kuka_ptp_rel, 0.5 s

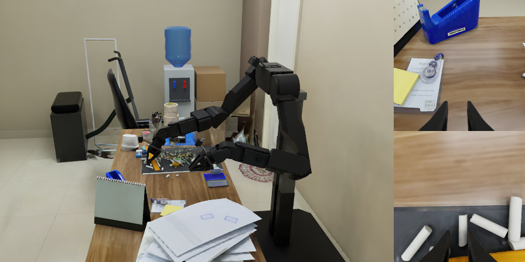R joints -48 -9 24 -35 -26 -20 49, 642 -8 24, 48 17 -86, 1 -98 -18, 18. L joints -2 -34 -6 110 32 14 -42, 434 326 135, 86 -3 -50, -3 -100 1, 19. Camera 533 1733 824, -8 -94 -34, -100 9 0

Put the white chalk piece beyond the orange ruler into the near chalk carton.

R: PTP_REL {A1 -0.12, A2 -0.10, A3 0.00, A4 1.17, A5 -0.37, A6 0.23, A7 -1.04}
R: GRIP(18.4)
L: GRIP(19.9)
